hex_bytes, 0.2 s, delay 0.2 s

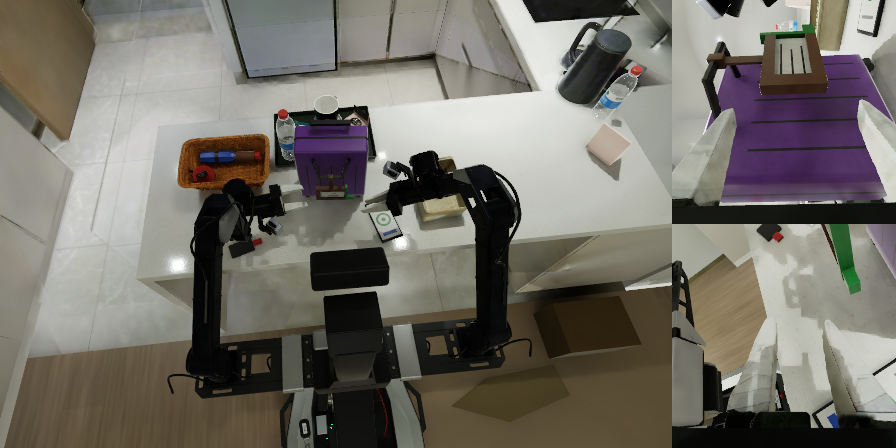R 71 916 528, -91 42 -2, 17 41 90, 32. L -121 925 566, 98 0 20, 0 100 -2, 85. Camera 1065, -2 89 46, 100 2 0

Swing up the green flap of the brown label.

800800800800800800AE980D7F980C800800800218
